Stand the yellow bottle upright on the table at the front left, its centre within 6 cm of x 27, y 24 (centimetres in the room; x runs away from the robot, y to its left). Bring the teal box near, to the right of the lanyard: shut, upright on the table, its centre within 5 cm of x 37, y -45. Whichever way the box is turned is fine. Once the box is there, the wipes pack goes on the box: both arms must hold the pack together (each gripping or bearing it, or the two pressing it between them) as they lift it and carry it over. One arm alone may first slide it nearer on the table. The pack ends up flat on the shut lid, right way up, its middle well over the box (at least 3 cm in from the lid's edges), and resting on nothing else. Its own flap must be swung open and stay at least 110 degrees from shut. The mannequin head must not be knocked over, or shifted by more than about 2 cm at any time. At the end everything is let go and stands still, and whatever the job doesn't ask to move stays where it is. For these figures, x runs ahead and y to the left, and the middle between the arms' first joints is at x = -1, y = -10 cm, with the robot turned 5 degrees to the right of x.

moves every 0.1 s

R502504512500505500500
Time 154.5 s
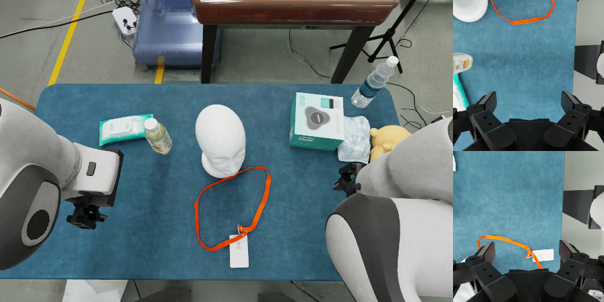C567 R559643278498600499496499400085e556558161 L435642284500600502495502400085e431559165

R505509524501510501500
R507514537501516501500
R509519546500519501500
R508520546499519502500
R507521549499519502500 L501503509
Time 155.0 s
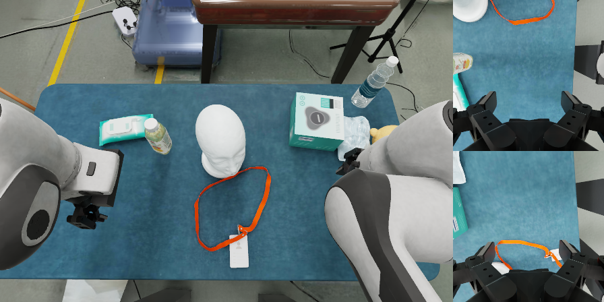C567 R561647289497600503479502402085e556555171 L435642284500600502495502400085e431559165

R507521550499520502500 L502506517
R506519547499519501500 L502508523
R506519547499519501500 L504514534
R506519548500519502500 L505518543
R506519548500519502500 L506520548
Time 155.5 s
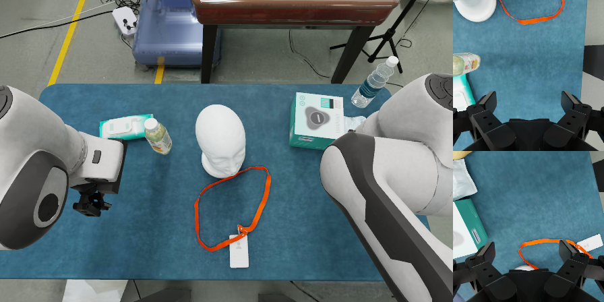C567 R564652305496600505458503409085e556551189 L436644292500600504495504400085e431556173

R507520548500519502500 L507522552
R507520548500520502500 L508523554
R506520549500520502500 L508523555
R506520549500520502500 L508523556
R506521549501519502500 L508522556
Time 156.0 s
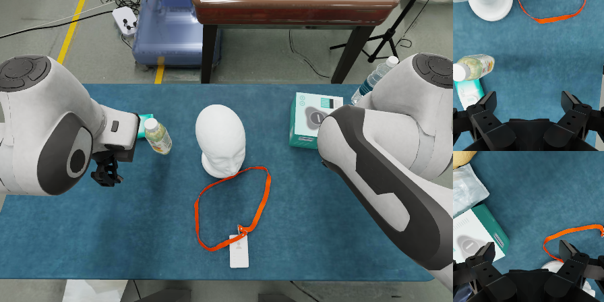C567 R568658320496600507438503421085e557551205 L437650309500600503494503400085e432551193

R506521549501519502500 L508522556
R506521549501519502500 L508522556
R506521549500520502500 L509523556
R507521550500520502500 L509523556
R507521551501520502500 L508523556
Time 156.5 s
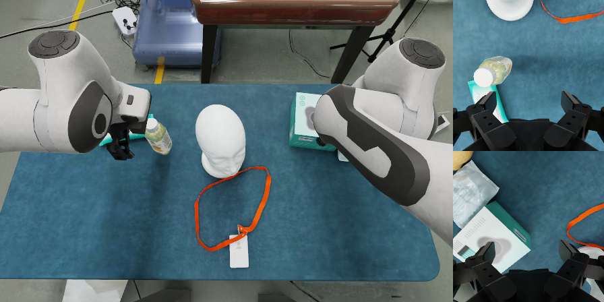C567 R570664335496599510422503437085e560554220 L439657326500600502494502400085e433551213

R508522551501520502500 L508523557
R509522550501519501500 L507523556
R510522551501520501500 L507521550
R511522553501520501500 L506520545
R511521550501519501500 L505517538
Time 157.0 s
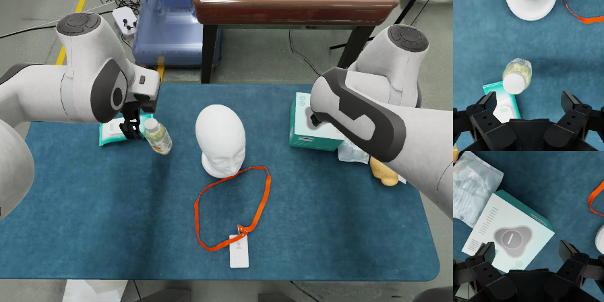C567 R573669351497599512410502457085e561561235 L441663342501600501494501400085e433555229

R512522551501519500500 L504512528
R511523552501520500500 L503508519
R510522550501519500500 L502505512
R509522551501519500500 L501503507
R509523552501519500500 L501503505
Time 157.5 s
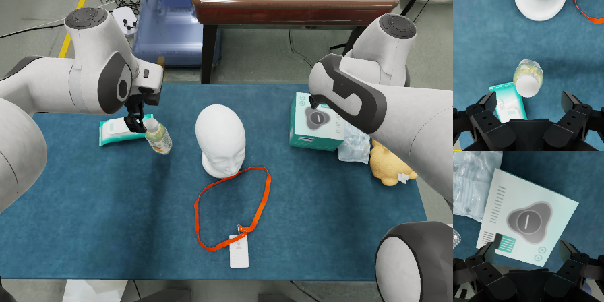C567 R576675367498599515402501479085e563570248 L442664347501600502495502400085e434558235

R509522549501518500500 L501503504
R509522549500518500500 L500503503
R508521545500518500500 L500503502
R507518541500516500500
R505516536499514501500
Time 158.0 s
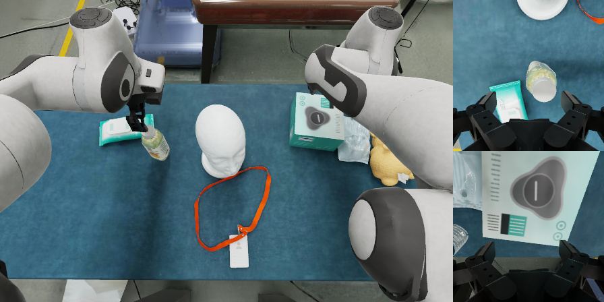C567 R580681381501599517400501499085e563581259 L442665348500600501495501400085e434558236

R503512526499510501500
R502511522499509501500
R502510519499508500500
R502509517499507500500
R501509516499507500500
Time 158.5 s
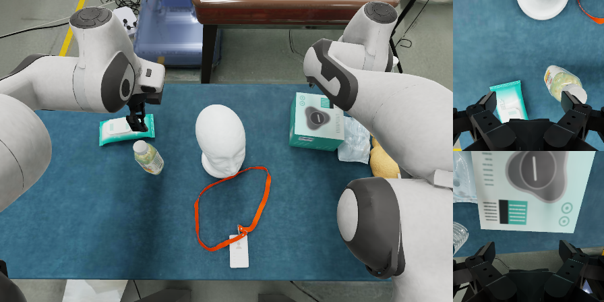C567 R581683387502599517400500507085e563587263 L442665348500600501495501400085e434558236

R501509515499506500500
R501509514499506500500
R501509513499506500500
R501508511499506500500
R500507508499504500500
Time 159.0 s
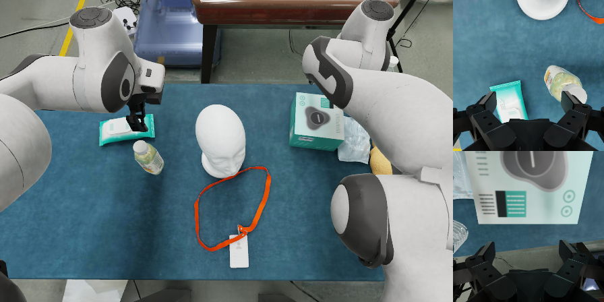C567 R582685391502598517401500512085e563591266 L442665348500600501495501400085e434558236

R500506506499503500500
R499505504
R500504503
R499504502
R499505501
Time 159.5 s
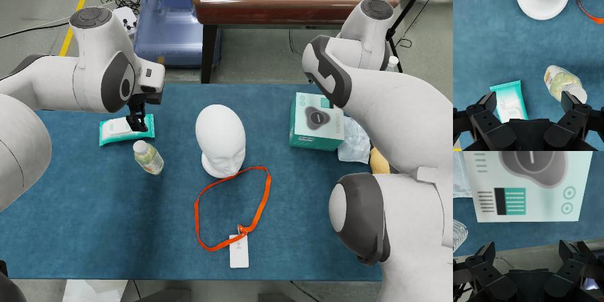C567 R582685392503598517401500513085e563593267 L442665348500600501495501400085e434558236

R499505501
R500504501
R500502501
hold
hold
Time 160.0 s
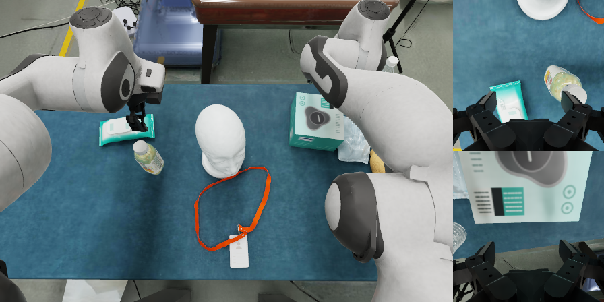C567 R581686393503599516401501515085e562594268 L442665348500600501495501400085e434558236

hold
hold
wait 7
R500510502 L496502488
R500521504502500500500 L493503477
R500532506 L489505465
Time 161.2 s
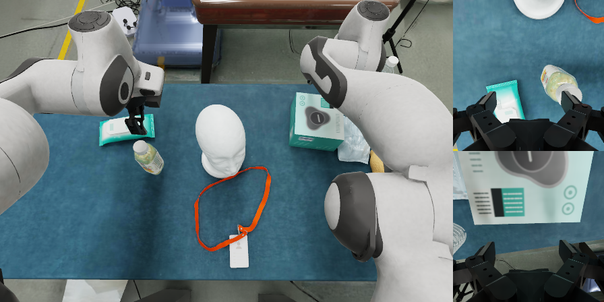C567 R581688393503599516401500515085e562595268 L441666345500600500496500400085e434557234

R500539507 L487505458
R500540507 L487507456501501500485
R499536506 L488507459502501500485
R499526507503499500500 L491506469502502500489
R499515505 L493511480502502499500
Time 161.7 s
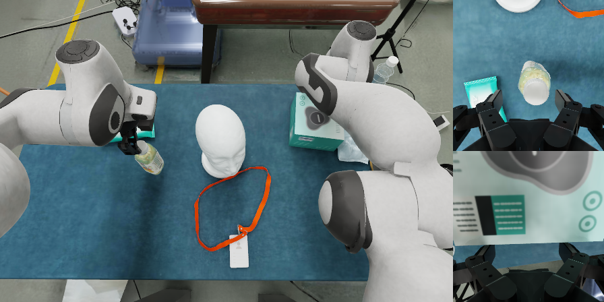C567 R582701392503599516401501515085e562601271 L438669331499600500497500400070e433554224

R498508504502499501500 L495514490502502499500
R498503502 L496516496
R498502502 L497513500
R498502501 L498512502
R498502500501499500500 L498511505
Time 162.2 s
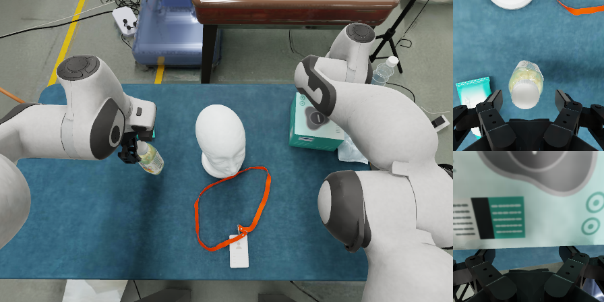C567 R582702392503599516401500516085e562602271 L437673327499600501497501400070e433553223

R498502499 L498512506
R498502499500499500500 L498514506
R498502498 L498515507
R498502497 L498516507
R498502497 L498513507
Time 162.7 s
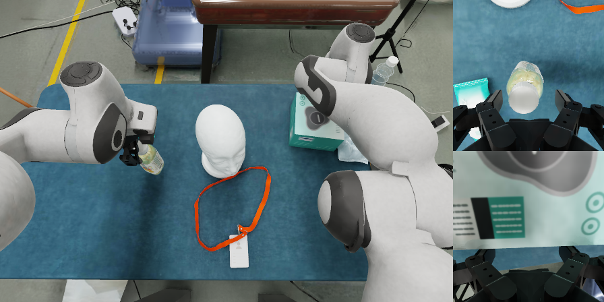C567 R581702392503599516401500516085e562602271 L437676327499600501497501400070e433554224

R498502497 L498509507
R498502497 L498507508
R498502497 L498505508
R498501497 L498505508501502499460
R498500498 L498505508501502500460
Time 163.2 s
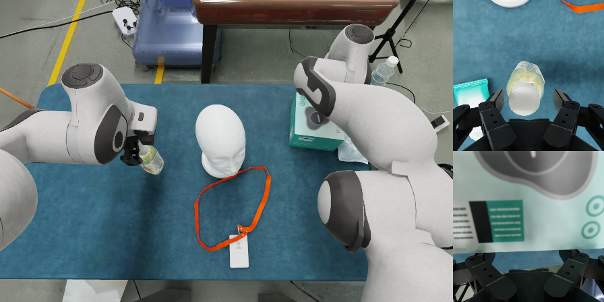C567 R581703392503599515401500515085e562602271 L437677327499600502496502400061e433554224

L498505507500502500460
L499504505500501500460
L500502504500501500460
R500498499 L501502502499500500460
R500498499 L501501502499500500460
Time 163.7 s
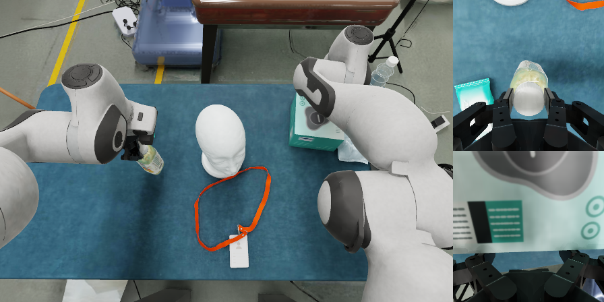C567 R581703392503599516401500515085e562601271 L436678328500600502495502400040e433554225

L501501502499500500460
L501501501
hold
hold
hold
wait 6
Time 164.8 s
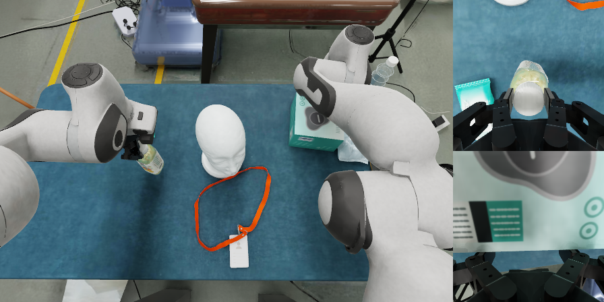C567 R581703391503599516401500515085e562600271 L436678329500600502495502400040e433554225

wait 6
R495500489496499501500 L498488497
R490501478493499502500 L496476493
R486500469490498502500 L489471480
R484500463488497502500 L483467468
R484500460488496501500 L479465458
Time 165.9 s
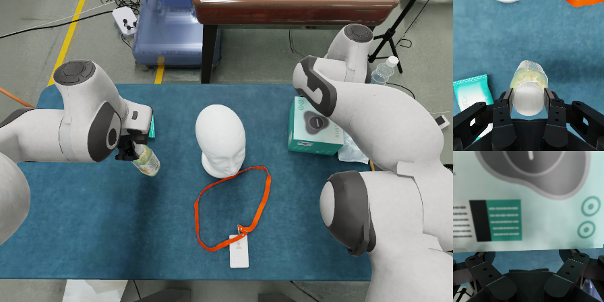C567 R578703386501600509401500512085e562598270 L433675326499600500495500400040e432553223

R488500468491497501500 L484470462
R489500469493496500500 L483476456
R488500467494495500500 L483482452
R487500464495494500500 L480486447
R489499468496495499500 L482487454
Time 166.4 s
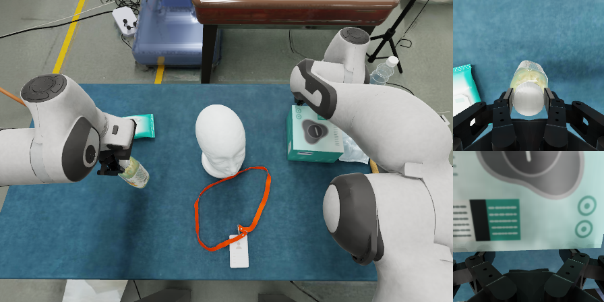C567 R574703377499600502400499506085e561593267 L426672314500600500495500400040e431551211

R490499466497495499500 L481487453
R491499466498494499500 L479487452
R491499464499494499500 L477487449
R493499469499495499500 L481487456
R495499467500495499500 L481487454
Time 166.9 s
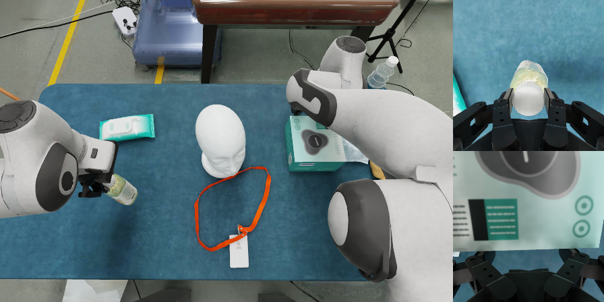C567 R571703369499600500400499500085e560587263 L419672302500600499495499400040e430551200

R496499466500495499500 L480488452
R496499463500495500500 L478489448
R497499468500497500500 L482489455
R499499467500497499500 L481489454
R500499467500497499500 L481490453
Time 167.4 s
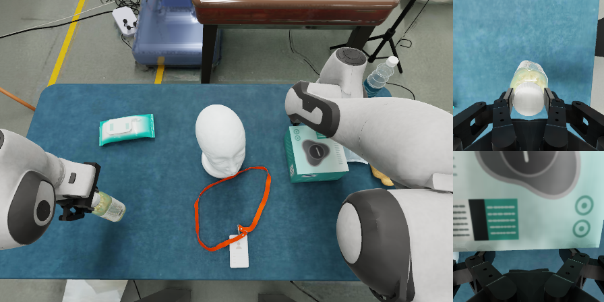C567 R569703359499600500400499493085e559579258 L410671288500600500495500400040e431552185

R500499464500497499500 L478491450
R500499469 L483491457
R501498465500498499500 L483493456
R503498461500498499500 L482495455
R503498464501498500500 L484496459
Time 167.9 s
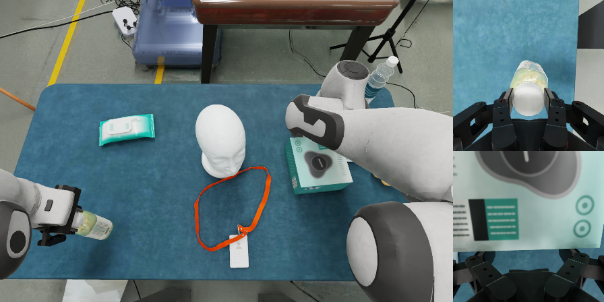C567 R569703349500600499401500489085e559574253 L402671275500600500495500400040e433556173

R505498457 L487500464
R507497454501499500500 L491503471
R507497462 L496503479
R509497462 L497504484
R511497465 L498505488
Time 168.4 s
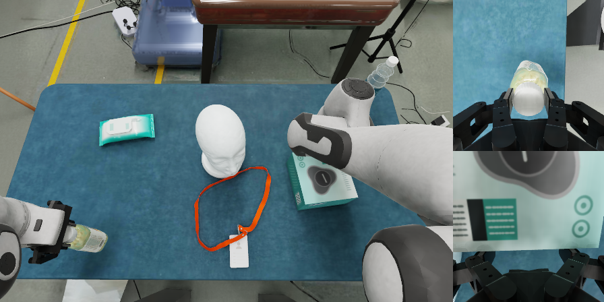C567 R569703337499600499401499487085e559568246 L399674267501600499495499400040e436558167

R511497468 L497505490
R511498472 L497504492503500501490
R511498476 L496504493503500501490
R511498479 L496504494503500501490
R511499482 L497503495
